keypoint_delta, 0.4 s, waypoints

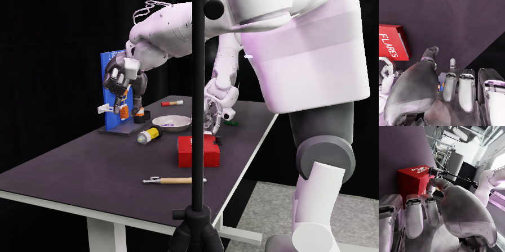R 67 324 1019, 31 42 -85, 88 -47 8, 0, tips -41 -92 187, -41 -97 188, -28 -78 95, -8 -81 90, 11 -88 80. L -182 239 943, -16 96 -25, -84 0 55, 48, tips -54 71 192, -52 129 193, -28 84 91, -7 86 85, 10 93 75. Camera 391, 0 28 96, 100 0 0

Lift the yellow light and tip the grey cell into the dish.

R515491567511464487508461490t500500500i500500500 L528540618499500504506500498i500500500m500500500
